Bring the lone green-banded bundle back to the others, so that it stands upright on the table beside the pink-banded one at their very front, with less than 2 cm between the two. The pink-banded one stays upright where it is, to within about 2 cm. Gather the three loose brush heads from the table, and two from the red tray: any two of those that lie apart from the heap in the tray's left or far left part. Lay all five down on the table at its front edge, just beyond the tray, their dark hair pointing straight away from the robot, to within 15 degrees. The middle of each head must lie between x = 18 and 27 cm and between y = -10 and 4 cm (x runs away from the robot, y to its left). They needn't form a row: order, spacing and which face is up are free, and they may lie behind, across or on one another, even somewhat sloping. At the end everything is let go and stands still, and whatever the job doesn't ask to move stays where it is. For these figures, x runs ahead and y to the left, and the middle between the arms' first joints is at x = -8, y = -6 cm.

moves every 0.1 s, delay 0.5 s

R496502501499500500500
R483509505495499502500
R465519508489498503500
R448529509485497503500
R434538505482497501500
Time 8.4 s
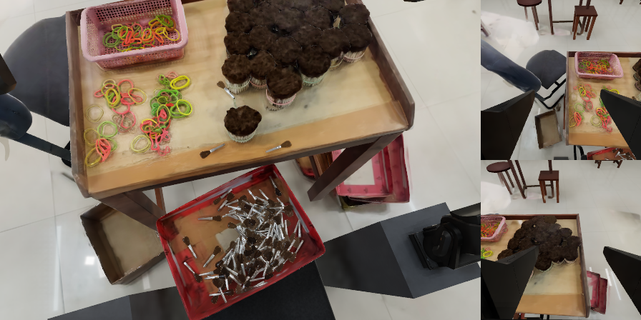C569 R568570347479561576597500526086 L418572306478565573596500529085

R424545498480498499500
R419552489480498497500
R418556479481499495500
R423558470484499492500
R433555464487499491500
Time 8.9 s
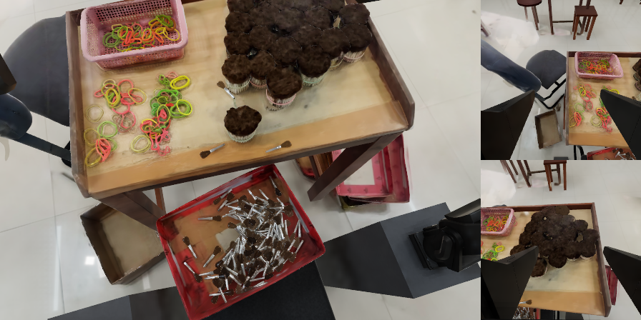C569 R551579350475572565596508528086 L418572306478565573596500529085

R445549464491499491500
R461537470494499493500
R477522480497500496500
R492509493
R499502499
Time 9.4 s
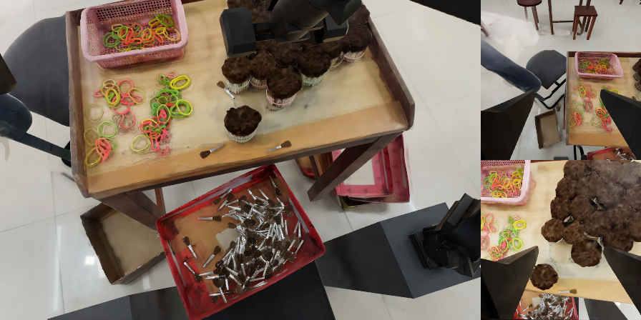C569 R513606340481591538596508528086 L418572306478565573596500529085

R500499501
hold
hold
hold
hold
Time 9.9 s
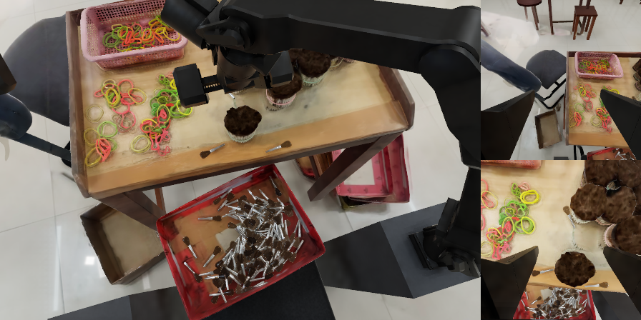C569 R499619329489595531596501528086 L418572306478565573596500529085

R499505502500500500460
R499510504500500499460
R498513505500500499474
R498513505
R498513505500499500510
R499513505
R499508503
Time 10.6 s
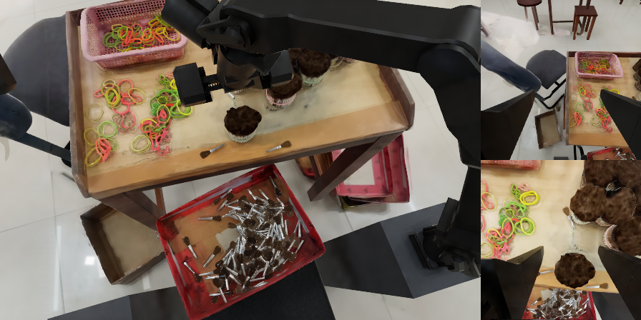C569 R499620330489594531596502528061 L418572306478565573596500529085

R499507502
R499508502
R499509503
R499508503
R498507503
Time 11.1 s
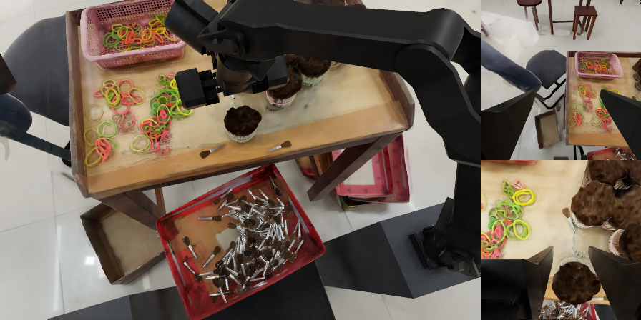C569 R498626332490594531596501529046 L418572306478565573596500529085

R499507502
R499507502
R499506502
R499506502
R499505501
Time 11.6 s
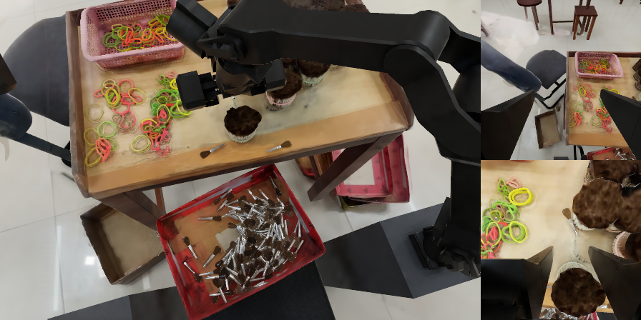C569 R498630333490594531596501528046 L418572306478565573596500529085

R499505501
R500505501
R499504501
R500505501
R499505501
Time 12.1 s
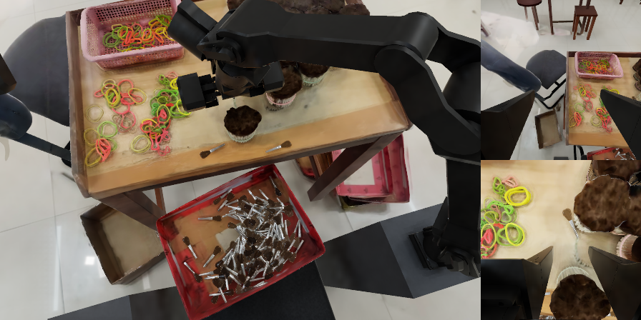C569 R497632335490594531596501528046 L418572306478565573596500529085

R499505502
R499504502
R499505501
R499504501
R500503501
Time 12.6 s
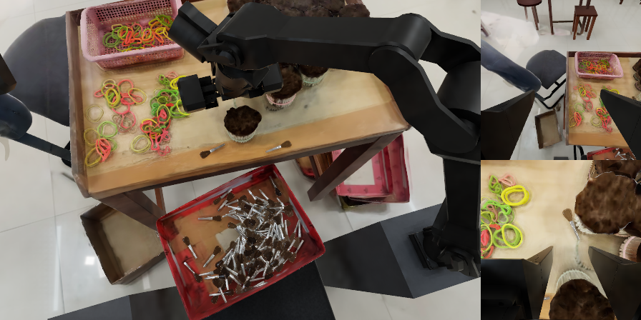C569 R497635335490595531596501528046 L418572306478565573596500529085

hold
hold
hold
hold
R499504501
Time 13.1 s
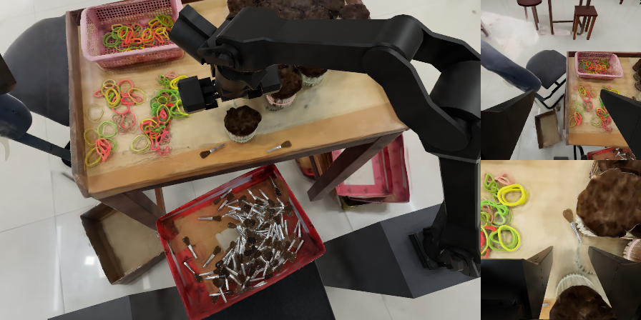C569 R497637336490595531596501529046 L418572306478565573596500529085

R498509503
R498511504
R499511504
R499505503
R499506502
R500507503
R500507503
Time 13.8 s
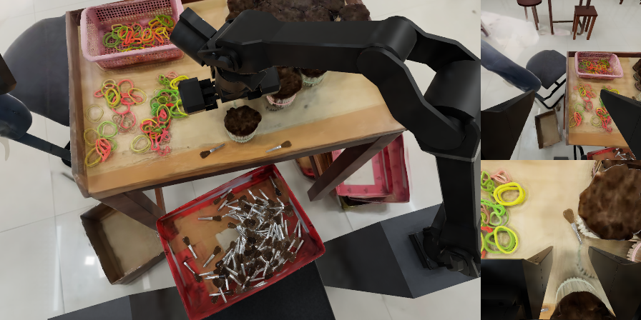C569 R497639337490595531596501529046 L418572306478565573596500529085

R500504502
R500503502
R500500500500500500500
R500500500500500500500
R500501502
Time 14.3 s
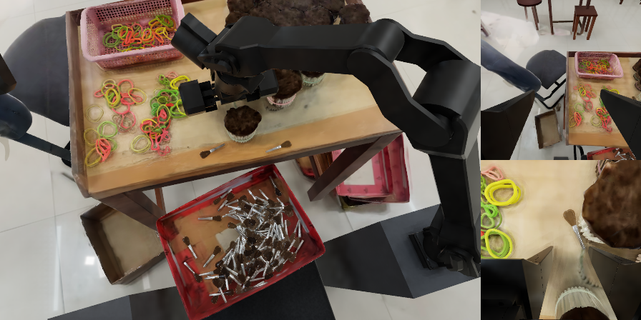C569 R496642338490595531596501529046 L418572306478565573596500529085

hold
R500502500500500500460
R500502500500500500460
R500502499500500500468
R499498499500499501489
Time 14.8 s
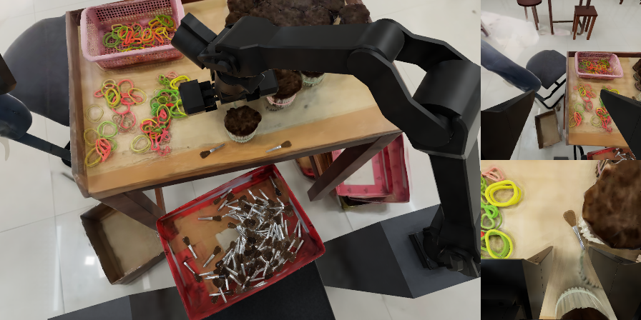C569 R496642338490594531596501529046 L418572306478565573596500529085

R500500500500500500500
R500500500500500500500
R499498501
hold
hold
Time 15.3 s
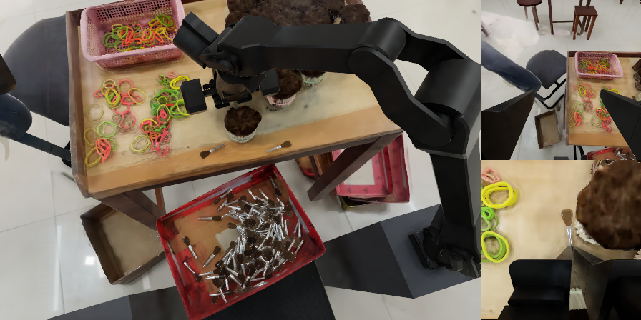C569 R497642339491594532596500527002 L418572306478565573596500529085

hold
R500498500
R499496500
R496492500
R493488499
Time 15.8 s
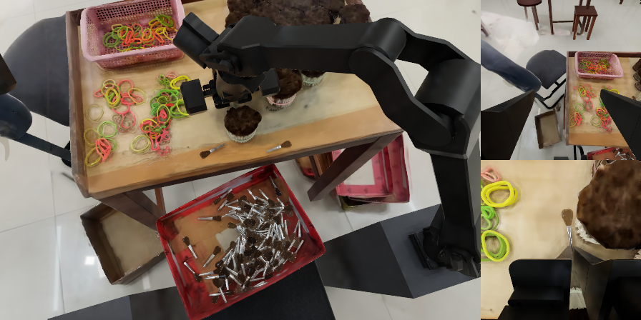C569 R497642338490594532596500528002 L418572306478565573596500529085

R493486498
R493486498
R496492500
R498496500
hold
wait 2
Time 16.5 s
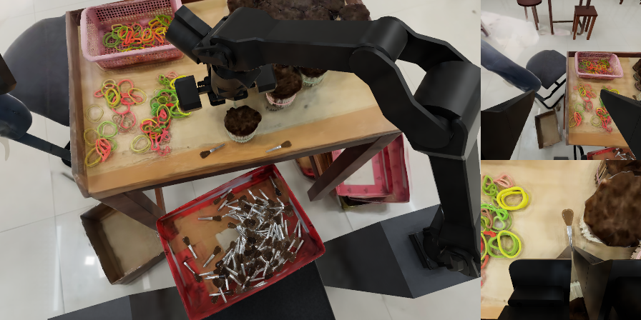C569 R495638338490595531596501528002 L418572306478565573596500529085

R495500493
R484501472499503500498
R472503446498505501498
R467504428499506501498
R470504423500506500498
R479503432500506500498
R488502456500504501498
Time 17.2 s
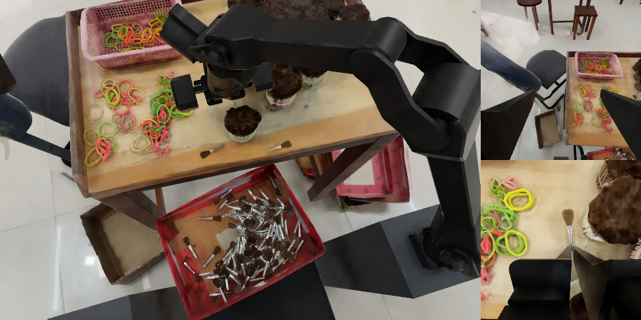C569 R494637337491595531596500528002 L418572306478565573596500529085

R496500483
R500500497
hold
hold
hold
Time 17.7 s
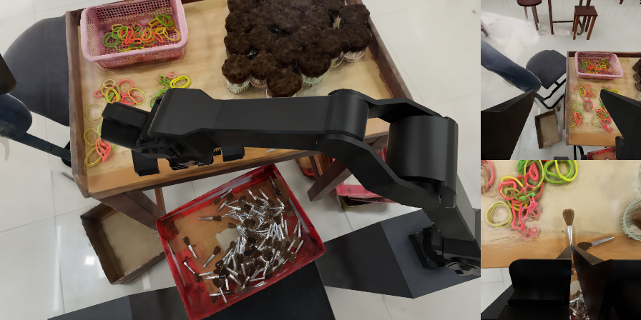C569 R480638303493595531598501518002 L418572306478565573596500529085

hold
R499504500
R499507500
R499508500
R501507500
R501505500500500499514
R500503501500500499512
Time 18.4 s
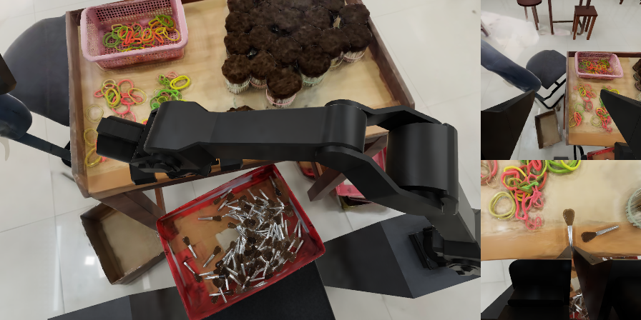C569 R479638300493595532598501517002 L418572306478565573596500529085

R499499501500500500511
R499497500
R500493500
R501490499
R500487499500500500506
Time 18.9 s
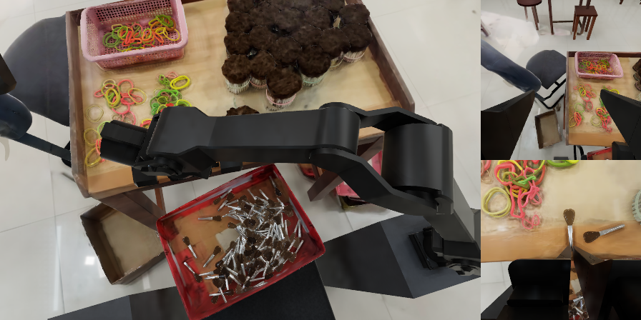C569 R479641300494595532598501517010 L418572306478565573596500529085

R500487499500500500506
R500486500500500500505
R500485501
R500485500
R500485500
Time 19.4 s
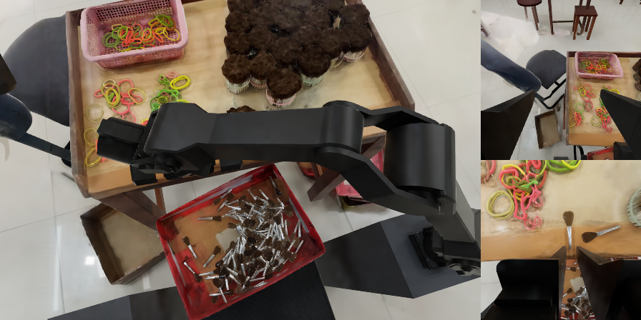C569 R480639300494595532598501517013 L418572306478565573596500529085

R500486500500500500540
R500485500500500501540
R500491500500500501540
R500496500500500500531
R500500500500500500518
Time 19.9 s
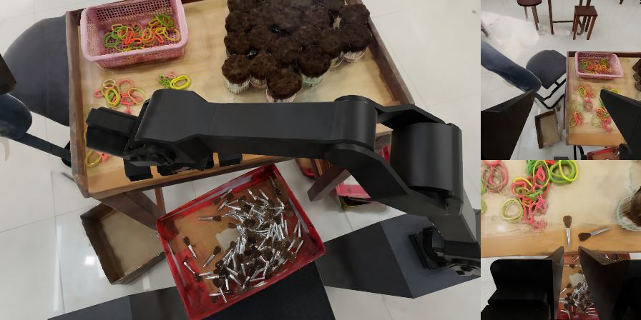C569 R479632300494595532598500518019 L418572306478565573596500529085

hold
hold
hold
hold
R507499507497504500500
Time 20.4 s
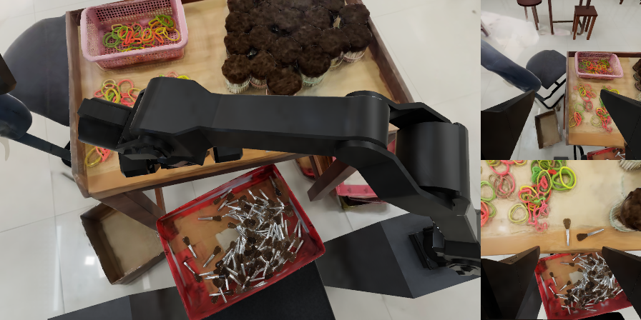C569 R479627300494595532598501518084 L418572306478565573596500529085

R526499524490512499500
R549498541482522499500
R562496544477528501500
R558494535478527502500
R540495520485518502500
R516498506494508501500
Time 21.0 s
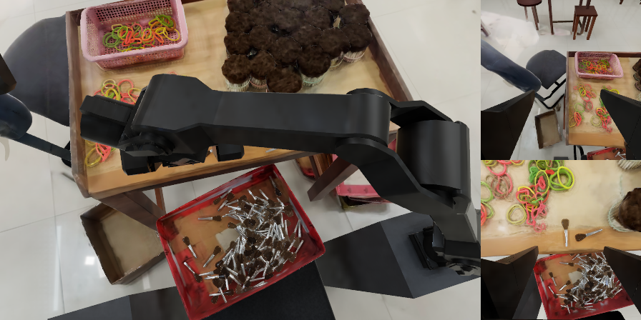C569 R482627302495595530599501514086 L418572306478565573596500529085

R503501500
hold
hold
hold
hold
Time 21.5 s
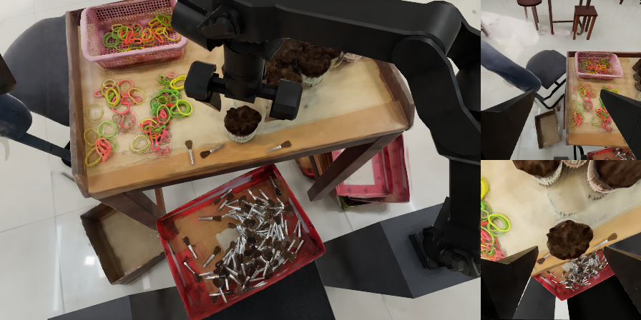C569 R505624319499600500597501475086 L418572306478565573596500529085

hold
R500505500
R500510500
R500512501
R499512501
R499508500
R500507500
R500507500
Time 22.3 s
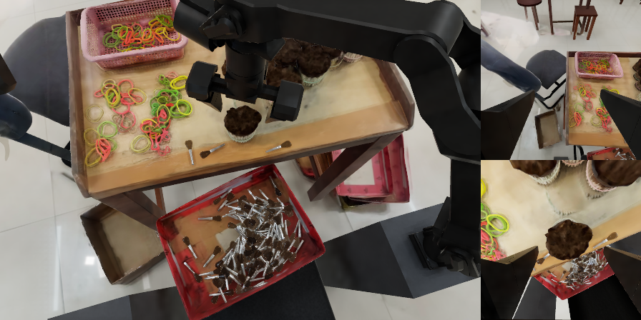C569 R505625319499600500597501475086 L418572306478565573596500529085

R500508500
R500508500
R500507500
R500506500
R500505500
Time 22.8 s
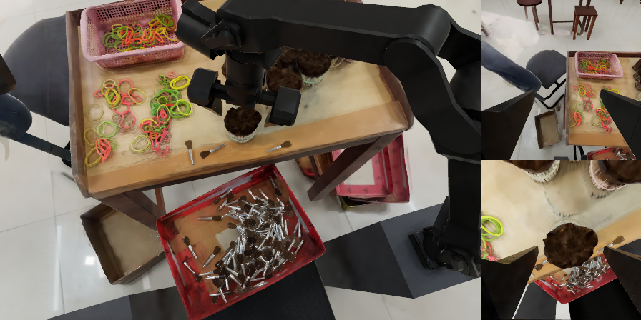C569 R505630319499600500597501474086 L418572306478565573596500529085

R500504500
R500504500
R501504499
R501503499
R500502500500500500464
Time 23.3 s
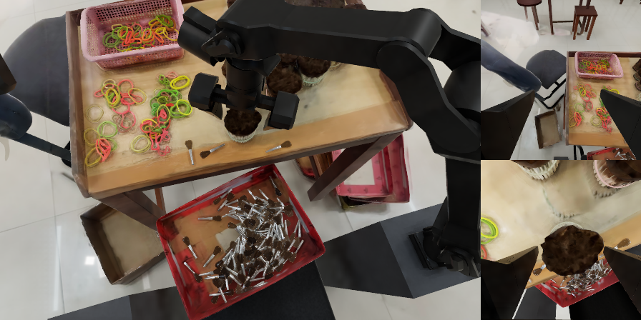C569 R505633319499600500597501474086 L418572306478565573596500529085

R500500500500500500464
R500500500500500500478
R500501500500500500494
R500500500500500500494
R501500500500500500494
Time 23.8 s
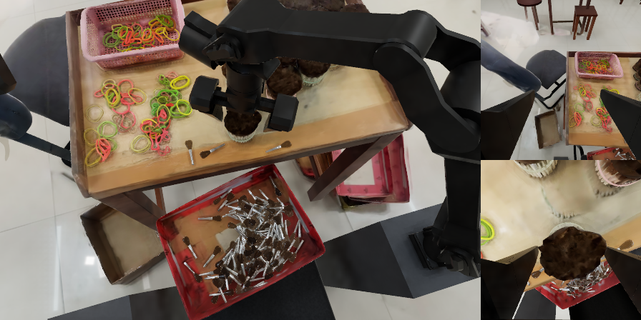C569 R505635319499600500597501474086 L418572306478565573596500529085

R500498500500500500504
R500496499
R500491500
R500488501
R499491500
R499496500
hold
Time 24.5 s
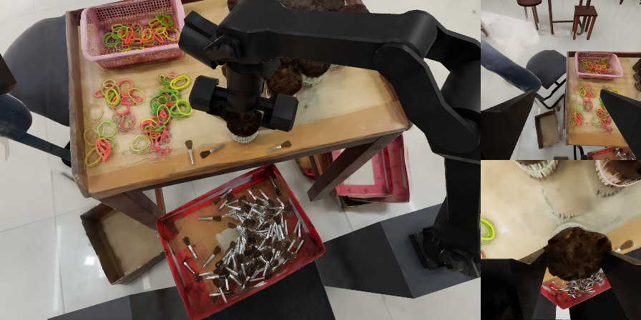C569 R505635319499600500597501474057 L418572306478565573596500529085

hold
R505500512
R517500533
R522500539
R513500522
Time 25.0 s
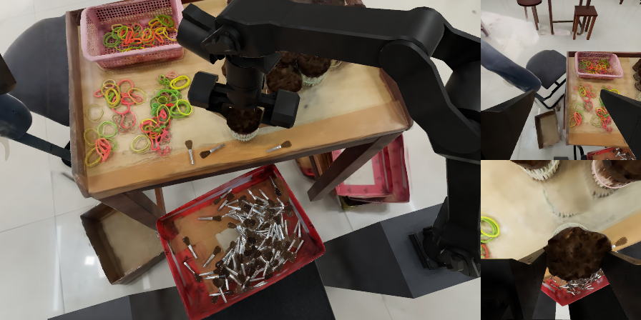C569 R505632319499600500597501474057 L418572306478565573596500529085

R502500504
hold
hold
hold
hold
hold
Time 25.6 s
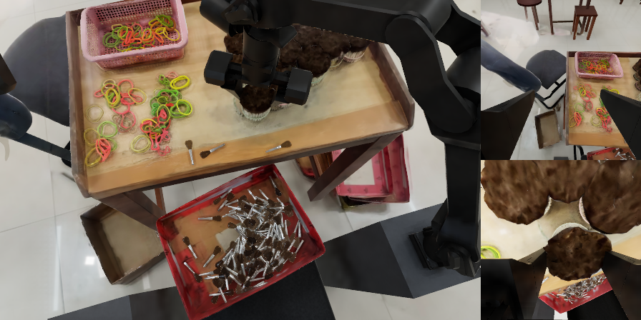C569 R511632330499600500597501474057 L418572306478565573596500529085

R500504500
R500508500
R500508500
R500506500
R500503500
R500502500
R500501500500500499530
R500501500500500500530
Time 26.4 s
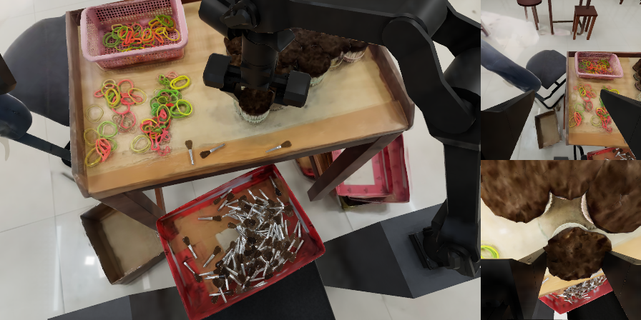C569 R511633330499600500597501475057 L418572306478565573596500529085

R501499500500500500520
R501499499
R500493500
R500488500
R500486500
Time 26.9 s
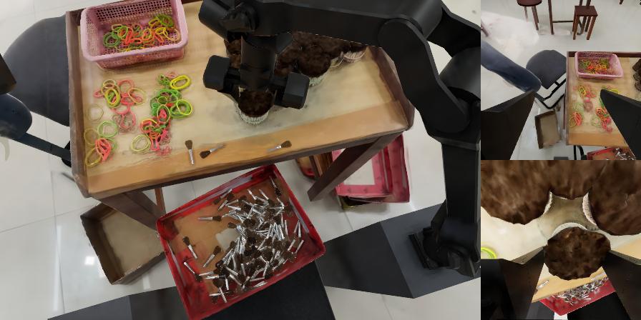C569 R510634330499600500597501474076 L418572306478565573596500529085

R500486500
R500486500
R501486500
R497488499
R493489498
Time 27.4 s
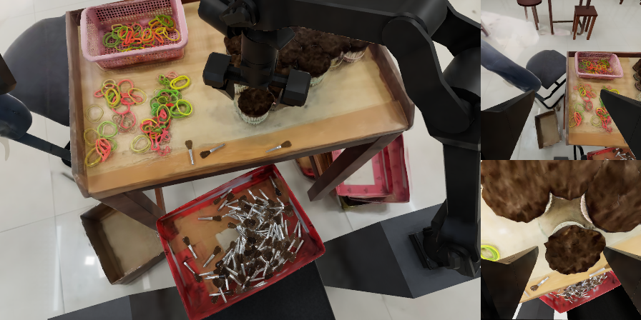C569 R511632330500600500597500474086 L418572306478565573596500529085

R490489497
R491490497
R495491499
R498491499
R500495500501476499460
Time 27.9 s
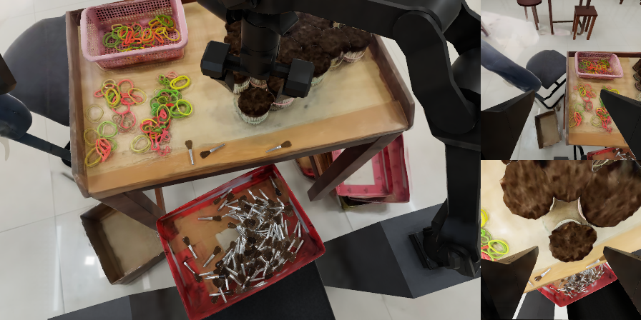C569 R510625330499600500597501474086 L418572306478565573596500529085

R500498500501453499460
R500500500501440499460
R500500500501441499469
R500501500502442499491
R499500500502441499500
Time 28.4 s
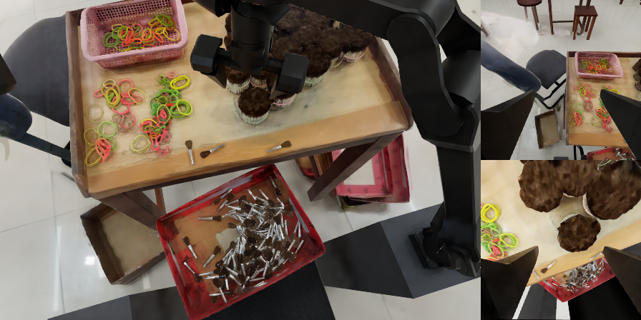C569 R507620329499600500598501478079 L418572306478565573596500529085

R500501500502441498500
R500500500501441499500
R500501500501441499500
R500501500501441499500
R500500500501465499500
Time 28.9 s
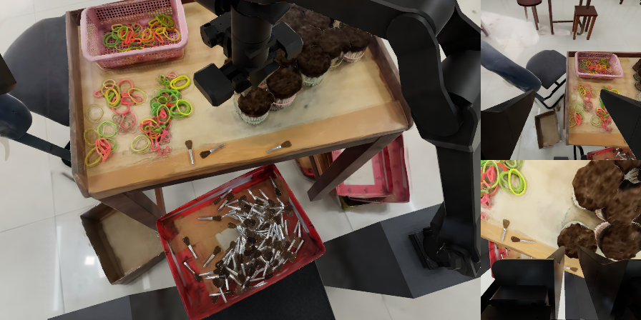C569 R507620329499600500572501569017 L418572306478565573596500529085

R500500500501489499500
hold
hold
hold
hold
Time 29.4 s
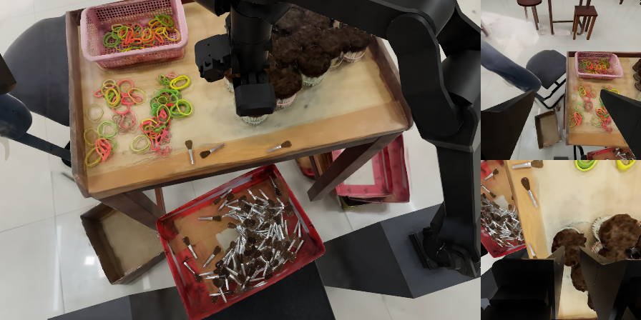C569 R507620329499600500482500598017 L418572306478565573596500529085

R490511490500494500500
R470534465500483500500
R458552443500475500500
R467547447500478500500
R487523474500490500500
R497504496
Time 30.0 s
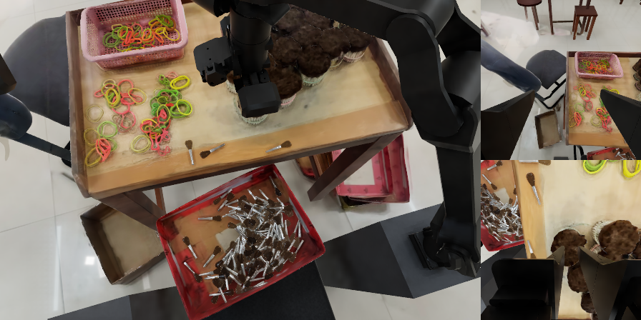C569 R507620329499600500479500598017 L418572306478565573596500529085

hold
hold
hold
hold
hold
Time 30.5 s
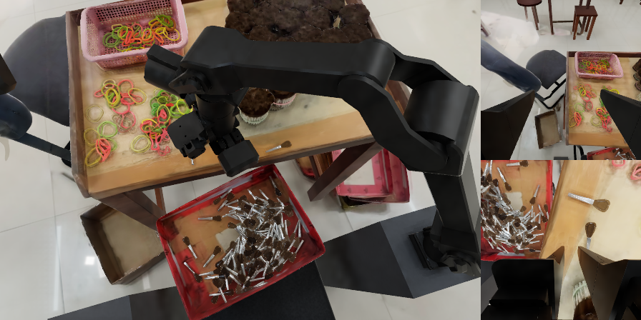C569 R494637310499600500451500587017 L418572306478565573596500529085

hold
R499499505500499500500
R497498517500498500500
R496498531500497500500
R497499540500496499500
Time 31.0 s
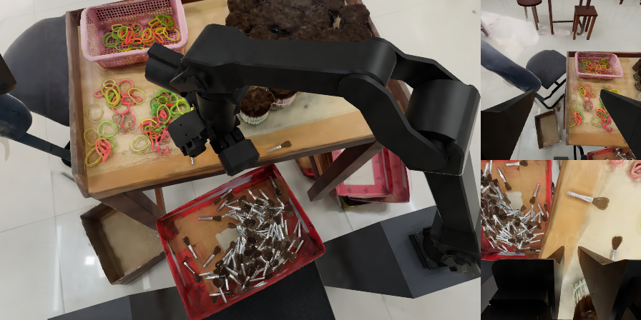C569 R495637310499600500452500587017 L418572306478565573596500529085

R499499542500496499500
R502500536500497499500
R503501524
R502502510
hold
